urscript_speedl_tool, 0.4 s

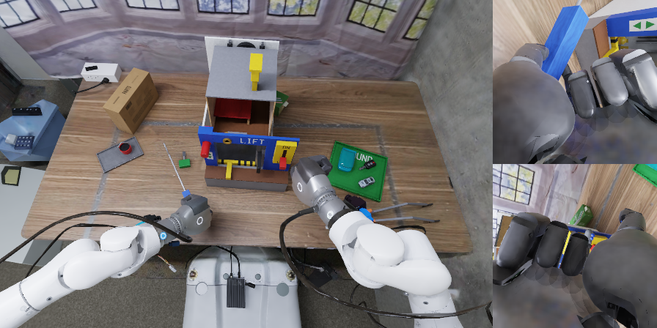R 192 612 286, 52 53 67, 72 14 -67, 45, tips -57 -132 240, -55 -190 240, -21 -141 139, -5 -146 136, 10 -156 126. L -144 780 226, -28 76 59, 89 -1 45, 20, tips -44 149 225, -45 179 226, -19 147 133, 2 149 132, 19 156 121. Camera 880, 2 90 44, 100 -2 0

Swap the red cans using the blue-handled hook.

speedl(in_tool([0.055, -0.090, -0.068, 0.31, 0.05, -0.16]), a=5) # right
rq_move(131) # right
set_thumb([0.000, 0.000, 0.000]) # right
set_index([0.000, 0.000, 0.000]) # right
set_middle([0.000, 0.000, 0.000]) # right
set_ring([0.000, 0.000, 0.000]) # right
set_little([0.000, 0.000, 0.000]) # right
speedl(in_tool([0.015, -0.020, 0.110, 0.00, 0.13, -0.10]), a=5) # left
rq_move(244) # left
set_thumb([0.000, 0.000, 0.000]) # left
set_index([0.000, 0.000, 0.000]) # left
set_middle([0.000, 0.000, 0.000]) # left
set_ring([0.000, 0.000, 0.000]) # left
set_little([0.000, 0.000, 0.000]) # left
